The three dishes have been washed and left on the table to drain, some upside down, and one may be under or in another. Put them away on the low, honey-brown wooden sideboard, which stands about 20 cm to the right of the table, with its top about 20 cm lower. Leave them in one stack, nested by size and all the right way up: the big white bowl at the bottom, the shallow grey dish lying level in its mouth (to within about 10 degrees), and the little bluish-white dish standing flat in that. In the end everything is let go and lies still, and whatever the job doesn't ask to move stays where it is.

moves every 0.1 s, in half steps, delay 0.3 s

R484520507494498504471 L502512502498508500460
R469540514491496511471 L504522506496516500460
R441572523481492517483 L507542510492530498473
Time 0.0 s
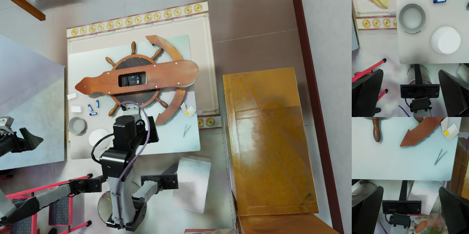C579 R441694254491586551599504512087 L306690244496588547600502506087

R414590535477490525500 L511552515494542498500
R392596538478488529500 L515562519494550496500
R384594537480488533500 L517564523496554494500
R374582531482488533500 L519562523500556492500
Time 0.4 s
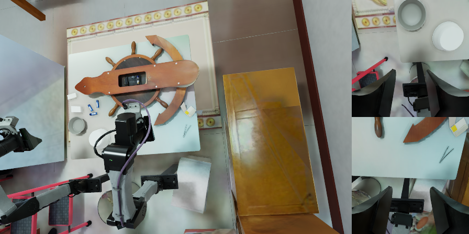C579 R437701254487589543599507514059 L306694244499590543600502499046

R367576525484488533500 L519564521502558492500
R361570520484486531500 L519564517503558490500
R356568510484486531500 L521564515505558488500
R354562504484486531500 L523566513507556486500
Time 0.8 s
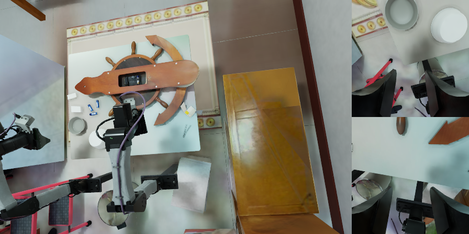C579 R421717257474592528596521520059 L308705245511593536597499475045

R352558496482486529500 L527566511509556485500
R353556486479486527500 L528566506511556483500
R354558476477486527500 L530564506513556481500
R362566464473488526500 L532564502515554479500
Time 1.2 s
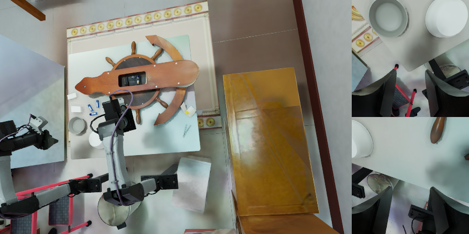C579 R400728258461591516590534526059 L310716245524592530587494450045

R369572455469490524500 L534564500517554477500
R394578460467496518500 L538564498521552477500
R416580463467502514500 L538564496523552475500
R447566475471506512500 L542564494524550473500
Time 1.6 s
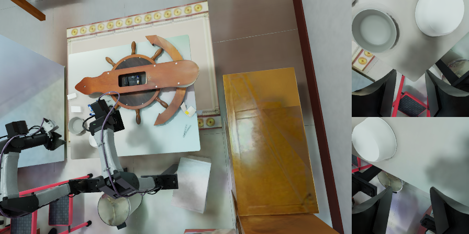C579 R380738254452588503584545531059 L313728245537589525571490430045

R469550484474510509500 L542562494524548471500
R479526489482508509500 L544562492528546468500
R483510491488504507500 L544560492530544466500
R487504489490502507500 L538554492530536464500
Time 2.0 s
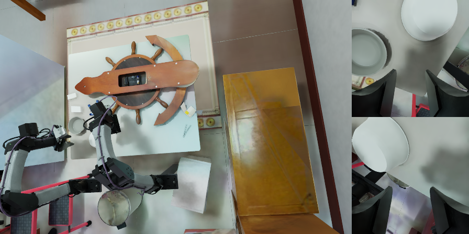C579 R369751249449586491582551524059 L317740243551584520551490414045

R489504489490502505500 L534548496530530464500
R491504488490502505500 L526536499526522468500
R491504486488500505500 L522524501523516473500
R493504488490500503500 L518506503517508479500
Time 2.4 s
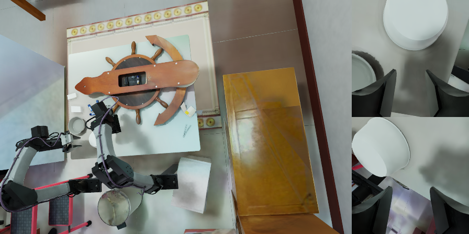C579 R368752250448585491582553522059 L320752240565574516532493405045

R497504490492500500500 L518496501509504483500
R500500492 L518492497505500486500
R500498496 L516492495501500486500
L516492493499498486500
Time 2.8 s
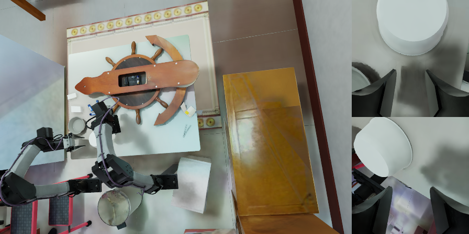C579 R367753249446583488581555519059 L321758241571568517523500403045

L516490491497498486500
L513492489495498488500
L511496489493498490500
L509498487494500492500
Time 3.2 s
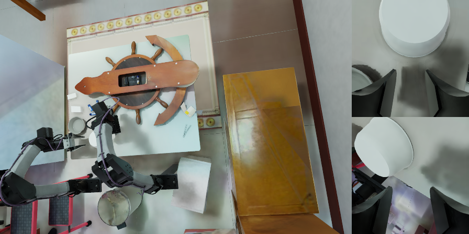C579 R366753248446583487581556519059 L322757242573566519523503403045

L507498488494500494500
L505498488494500496500
L504500492
L502500496
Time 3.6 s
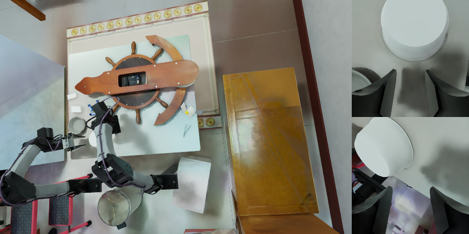C579 R366753248446583487581556519059 L323757242575563520523503403045

hold
hold
hold
hold
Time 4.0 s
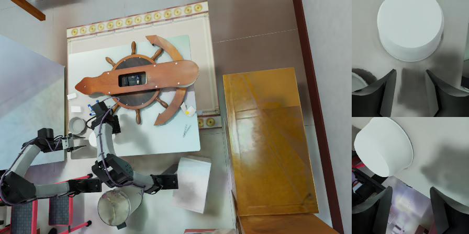C579 R366753248446583487581556519059 L324757240576562518523500403045

R494510498 L502510502
R490520497 L506518504
R484540493 L514534507
R479558491 L519544517504500504500
R486564495 L517544525508500506500
R490562501 L514536529510498505500
R486544507508504504500 L504522532510498505500
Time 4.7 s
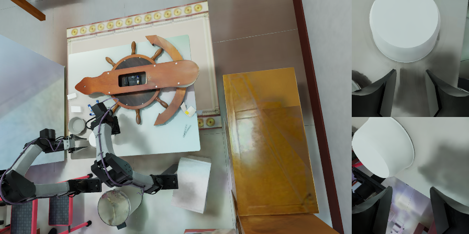C579 R365755246447583485581555519059 L325760238577562516524496403045

R480530507508502504500 L500510530510498505500
R476522505508502504500 L497508526510498505500
R478518505506502502500 L497508522508500506500
R484510505504504504500 L497508520508500506500
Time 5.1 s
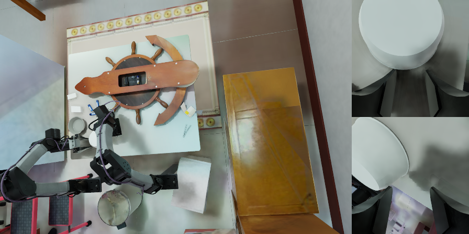C579 R363762245447583484581555518059 L328764239577562516524496403045

R488502507504504504500 L497508518508500506500
R482494507504504508500 L497508518508500506500
R478486505503504512500 L497508516508502506500
R472478504503502518500 L497508514506502506500
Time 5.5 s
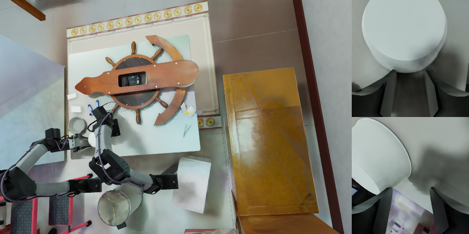C579 R361764244447583484581556519059 L328764240577562517525496403045

R466470502501502524500 L497508512506502506500
R460462502502502528500 L498506506502502506500
R456456500500502534500 L498506506502502506500
R452450503500502538500 L498506502
